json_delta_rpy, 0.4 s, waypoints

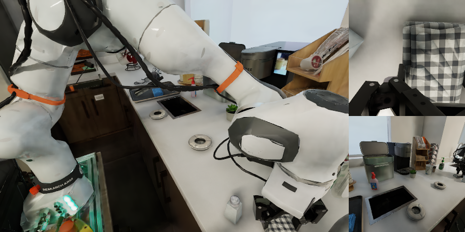R 499 -432 21, 1 2 -100, 85 -53 0, 66. Camera 202 -547 484, 34 80 -49, 90 -43 -9

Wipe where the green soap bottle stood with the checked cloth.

{"arm": {"position": {"x": 17.9, "y": -1.1, "z": -0.8}, "rotation": {"roll": -1.2, "pitch": 0.9, "yaw": 0.3}, "grip": 0.30}}
